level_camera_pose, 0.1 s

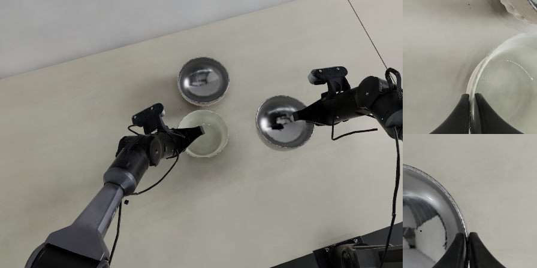R 262 778 320, -27 94 20, 95 23 22, 4. L -51 817 272, 29 88 38, 88 -40 25, 4. Camera 884, 0 94 33, 100 0 0
R566694330473594520595523522004 L487704318529588538588460525004

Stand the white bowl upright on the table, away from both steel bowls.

R566692331473594522595522522000 L477702314530587539587459526000
